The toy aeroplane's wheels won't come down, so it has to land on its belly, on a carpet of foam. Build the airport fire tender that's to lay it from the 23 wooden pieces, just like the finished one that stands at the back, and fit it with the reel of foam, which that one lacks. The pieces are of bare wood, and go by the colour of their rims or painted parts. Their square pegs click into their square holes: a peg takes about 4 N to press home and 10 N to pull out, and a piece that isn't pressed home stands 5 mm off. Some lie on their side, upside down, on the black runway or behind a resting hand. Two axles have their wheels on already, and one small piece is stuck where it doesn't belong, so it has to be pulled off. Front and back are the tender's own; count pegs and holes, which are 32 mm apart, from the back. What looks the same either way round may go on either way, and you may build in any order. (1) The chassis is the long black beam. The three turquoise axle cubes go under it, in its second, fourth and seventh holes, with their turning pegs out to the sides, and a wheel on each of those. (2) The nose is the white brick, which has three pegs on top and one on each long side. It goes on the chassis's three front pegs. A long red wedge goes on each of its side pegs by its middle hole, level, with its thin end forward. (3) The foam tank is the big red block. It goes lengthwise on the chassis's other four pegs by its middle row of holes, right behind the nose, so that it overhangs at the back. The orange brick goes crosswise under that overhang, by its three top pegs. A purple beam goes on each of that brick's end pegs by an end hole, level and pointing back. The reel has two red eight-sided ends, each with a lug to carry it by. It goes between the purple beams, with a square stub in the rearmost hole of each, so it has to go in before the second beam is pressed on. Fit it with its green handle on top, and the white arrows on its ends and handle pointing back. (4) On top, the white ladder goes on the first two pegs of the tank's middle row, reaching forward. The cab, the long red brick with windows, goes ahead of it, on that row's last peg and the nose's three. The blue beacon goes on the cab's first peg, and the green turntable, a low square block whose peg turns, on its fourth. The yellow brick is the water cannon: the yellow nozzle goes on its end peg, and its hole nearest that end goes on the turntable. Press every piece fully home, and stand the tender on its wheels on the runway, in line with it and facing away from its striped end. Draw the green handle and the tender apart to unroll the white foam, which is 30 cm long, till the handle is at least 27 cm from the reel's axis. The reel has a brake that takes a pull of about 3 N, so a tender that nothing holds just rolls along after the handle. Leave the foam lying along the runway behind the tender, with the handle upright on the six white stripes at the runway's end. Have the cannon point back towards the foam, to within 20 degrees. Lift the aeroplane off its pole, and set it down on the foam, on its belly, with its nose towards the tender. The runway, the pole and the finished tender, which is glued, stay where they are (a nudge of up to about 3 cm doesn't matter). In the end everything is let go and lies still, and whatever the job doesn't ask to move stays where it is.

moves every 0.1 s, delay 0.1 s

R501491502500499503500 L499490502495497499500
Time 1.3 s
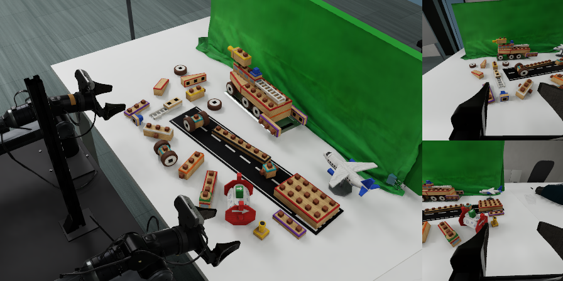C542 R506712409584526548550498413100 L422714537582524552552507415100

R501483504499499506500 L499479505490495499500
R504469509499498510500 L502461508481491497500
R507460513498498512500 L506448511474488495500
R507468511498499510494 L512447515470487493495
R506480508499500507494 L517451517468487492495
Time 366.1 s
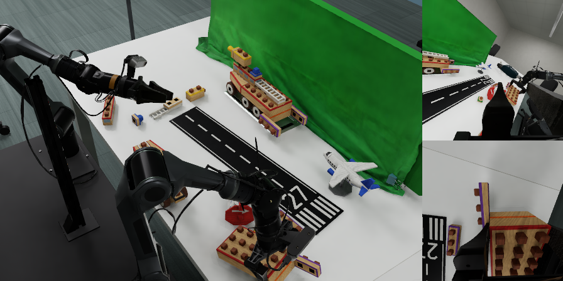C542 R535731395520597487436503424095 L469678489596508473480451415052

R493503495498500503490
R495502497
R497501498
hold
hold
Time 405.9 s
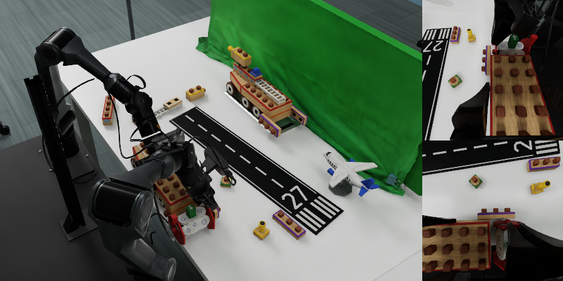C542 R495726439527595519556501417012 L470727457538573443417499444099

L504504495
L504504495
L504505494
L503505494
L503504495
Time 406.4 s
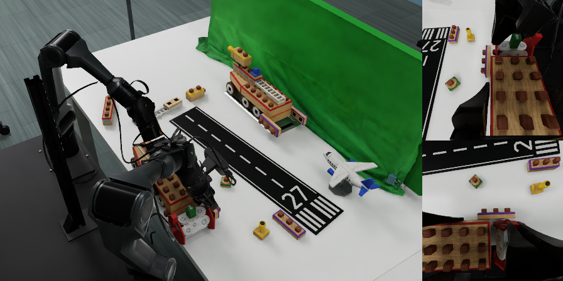C542 R495726439527595519556501417012 L471730455538573443417499444099

L502502497
hold
L500499499499499500460
L500499499499500500460
L500499500499500500460
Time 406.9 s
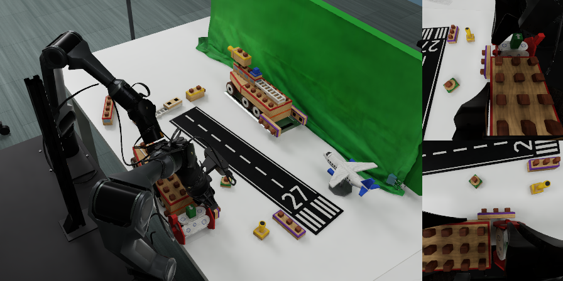C542 R495726439527595519556501417012 L472731455538573443417499444095

L500500500500500500460
L500500500500499500460
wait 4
R501501500499499500490
R502501500
R502501500
hold
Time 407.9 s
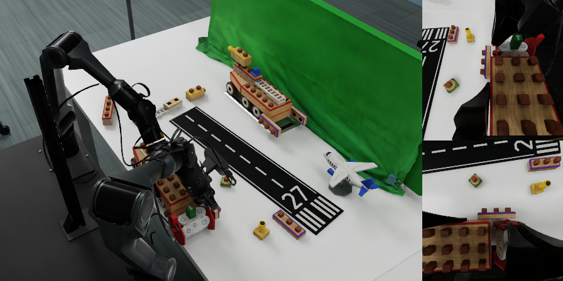C542 R495726439526595518557500418012 L472731454538572443417500444095

hold
hold
hold
hold
hold
hold
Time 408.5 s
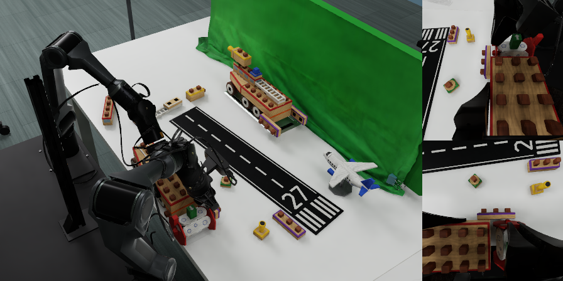C542 R495726439527595518557500418012 L472731454539572443417500444095

hold
R502499502
R505499504
R505499504
R506499505
R506499506500499500490
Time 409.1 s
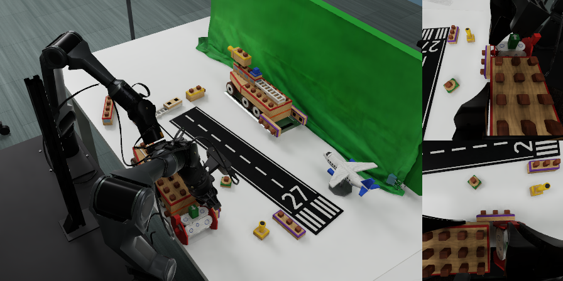C542 R497726439527595518557499418012 L472731454539572443418499443095

R505499505
R504499504
R503499502
R502499502
R502499502
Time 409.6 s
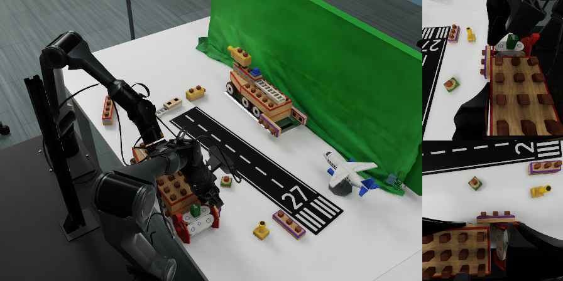C542 R497726440526595518558499418012 L472731454539572443418499442095

R502499502
R502499502
R502499501
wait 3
R501499501
R502498502
R502498503501499500490
R502498503
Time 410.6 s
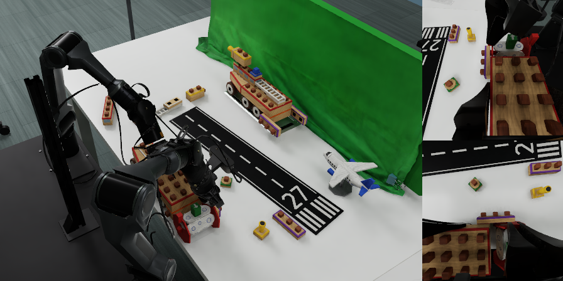C542 R498726441526595518558500418012 L472731454539572443418499442095

R502498502
R502499501
R502500501
R502501501
R502501502
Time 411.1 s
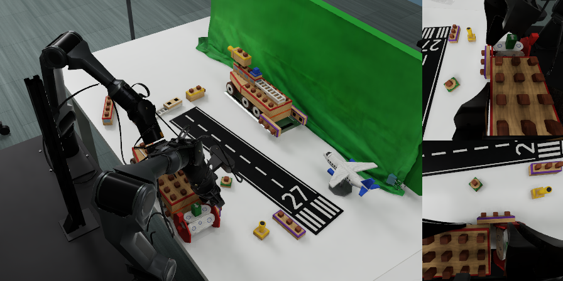C542 R498726441525595518558500419012 L472731455539572443418499442095

R501502502
R500501503
R500500503
R500499503
R500499503
R500499502
R500500501
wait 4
R500501501
R500503500500500500490
R500503499
R499503498
R499503497
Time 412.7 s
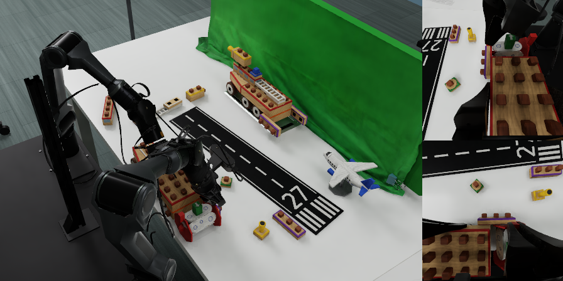C542 R499726442526595519559500419012 L473731455539572444418500442095

R499503497
R498503497
R498503497
R499503497
R499503497
R499502497
R499502497
R499502497
R499502498
R499502498
R499502498
R499502498
R499502498
R499502498
R499502498
R499501498
R499501498
R499501498
R499501498
R499501498
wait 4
R500501499499500500514
R500501499499500500507
hold
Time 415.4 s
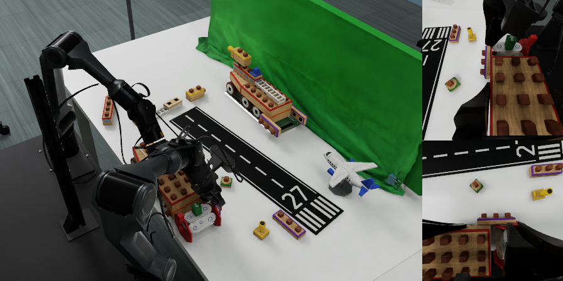C542 R499727441526595519558500419017 L473731455539573444418500442095

R500498502
R500498502
R500498502
R500498502
R500498502
R500498502
R501498502
R501499501
hold
R500498501
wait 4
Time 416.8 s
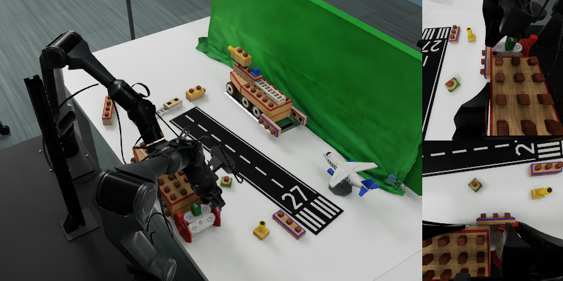C542 R499727441526595518558500418019 L473731455539573444418500443095

hold
hold
hold
L500500500500500500514
L500500500500500500505
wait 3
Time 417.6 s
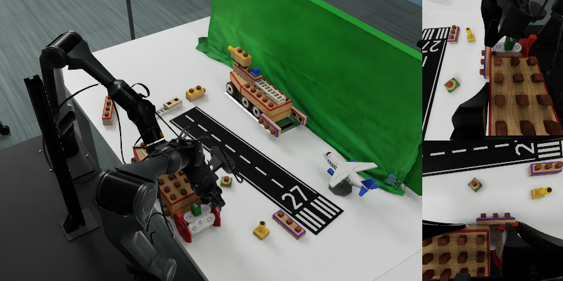C542 R499727441526595518558500418019 L472731454539573443418500443099

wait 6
R498492499 L498494506
R496484497 L494489511
R494477496 L491485515
R493475495501500500500 L490484517
R499473495502502499500 L488482519501499501500
R505472495502503497500 L487480521
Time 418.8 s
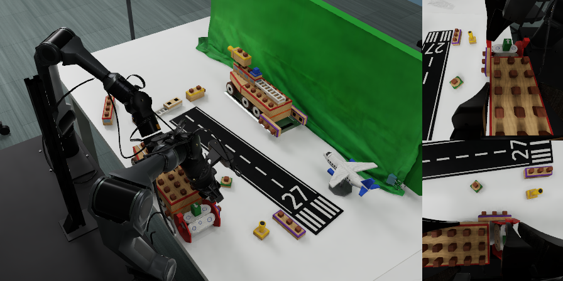C542 R498720440527595518557499418019 L470725458539572443417500444099

R531482497504506489512 L491487516
R555492498504509482512 L495495510
R573499498505510478518 L498500505
R578504498505508477513 L499501504
R577510496505503478522 L500501504
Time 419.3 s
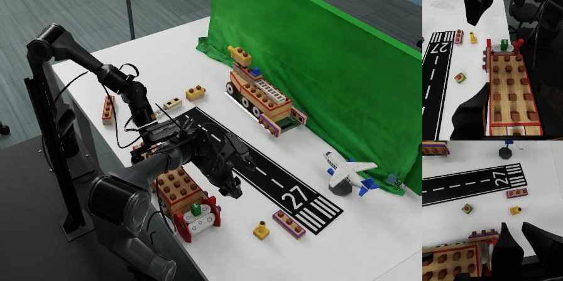C542 R515713439547586519548493413039 L467721462538573443417500444099

R575513495505499479517 L501500503
R564522494504493484525 L501500503
R553530494504488490519
R531542494505484500525
R513550493505482508517
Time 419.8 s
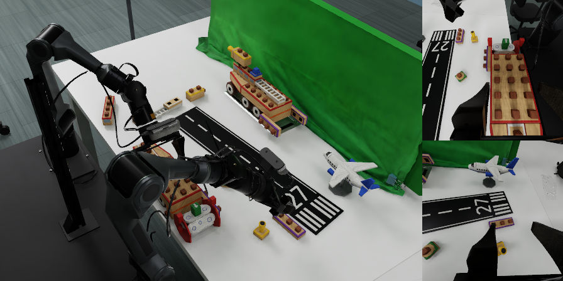C542 R544720436566571526548487414080 L467721462539573444418500443099

R497547493505484512515
R488541493504486513509
R487527497503491511500
R489516499501495507500
R493508500501498504500
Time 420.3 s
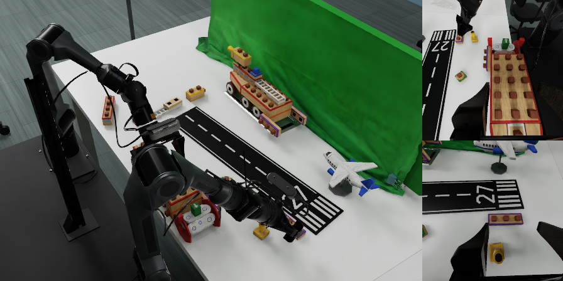C542 R546735433552575541564497423099 L467721462539573444418500443099

R494506499501500503500
R495506499
R495506499
R496505499
R497503499
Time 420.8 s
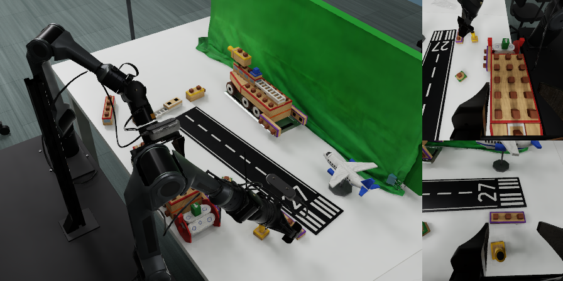C542 R545736433550576541565499424099 L467721463539573444418500443099

R499502500
hold
hold
hold
hold
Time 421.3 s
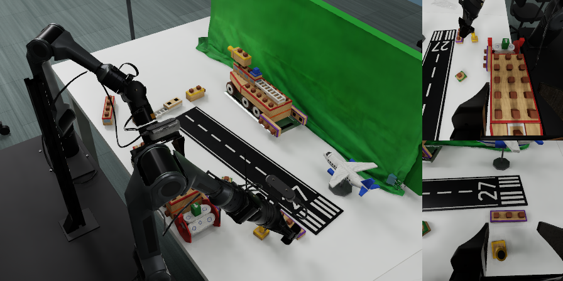C542 R544736433549577541564500423099 L467721463539573444418500443099

R503504502
R505507504
R506508505
R506505506
R507503507
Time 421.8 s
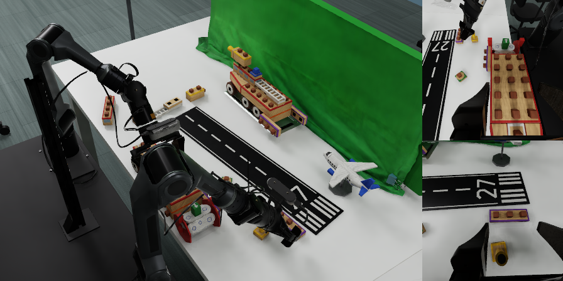C542 R545740433548578540564501423099 L467721463539573444418500443099

R508502507
R508502508
R508502508
R507499508
R506497507
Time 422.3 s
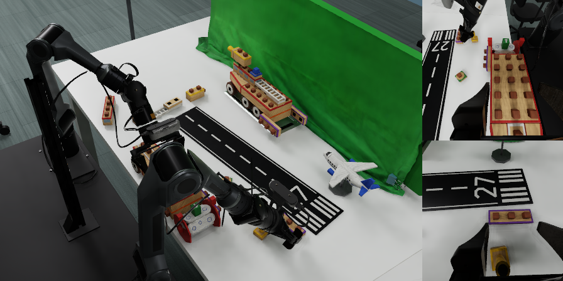C542 R546743434548578540563501423099 L467721463539573444418500443099

R505495506
R503495505
R503495505
R503495505
R503496504
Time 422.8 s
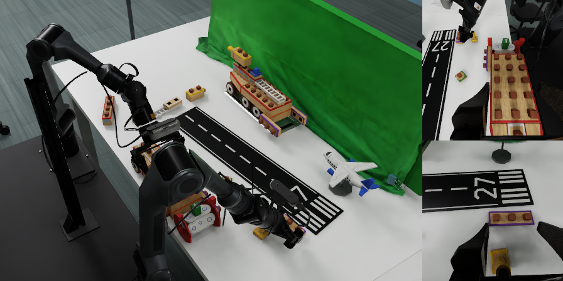C542 R547743434548578540564500423099 L467721463539573444418500443099

R502497502
R501499501
hold
hold
R500500500
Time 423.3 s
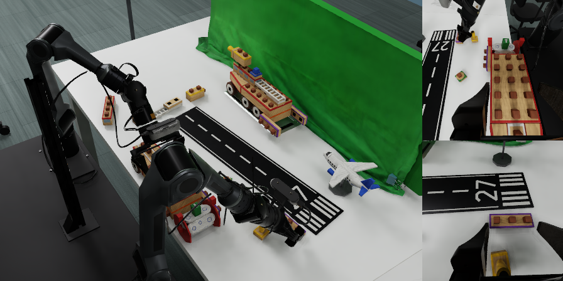C542 R547742435549577541564500423099 L467721463539573444418500443099

R500500501
hold
hold
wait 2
R501503501
R503505502
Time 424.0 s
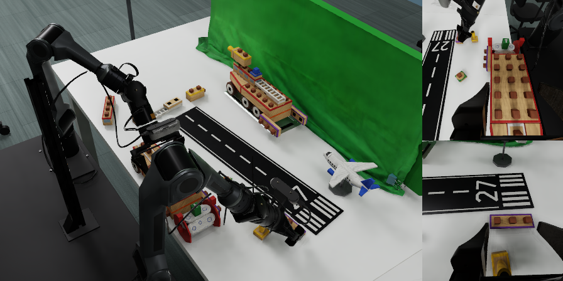C542 R548742436549577541564500423099 L467721463539573444418500443099

R504506503
R505506504501500499500
R505506505
R503504504
R502502502
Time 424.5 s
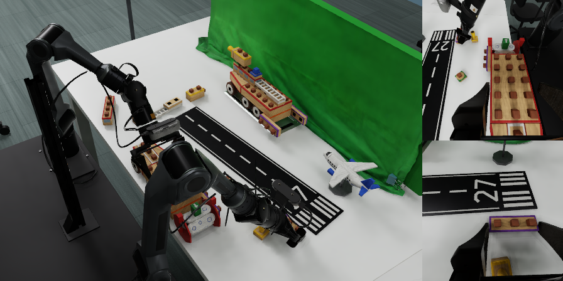C542 R549745437549577541564500423099 L467721463539573444418500443099

hold
R501499501500500500460
R501499501500500500460
R500499500500500500460
R499500500500500500460
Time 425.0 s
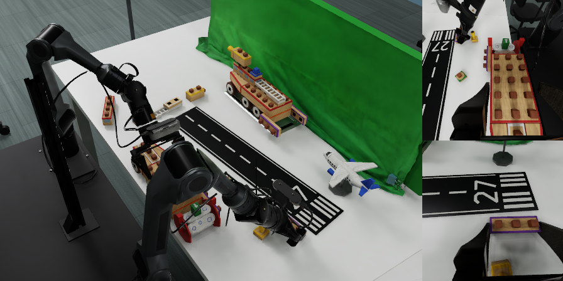C542 R550745437549576541564500423095 L467721463539573444418500443099

R499501500500500500460
hold
R499492499
R499484499
R511469497502505497490
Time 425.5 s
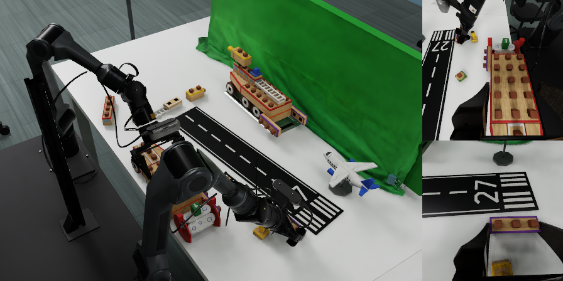C542 R549745437549577542564501423095 L467721463539573444418500443099

R525455494504510492490
R537444488508516489490
R542438483511521488490
R540437476513525490490
R536438471515527492490
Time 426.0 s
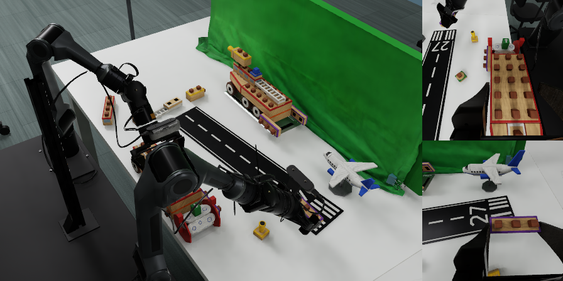C542 R560727436563567539551502414095 L467721463539573444418500443099

R524456476511520495490
R513474482507514498490
R506486488504508499490
R504490490503506499490
R505490490503506499490
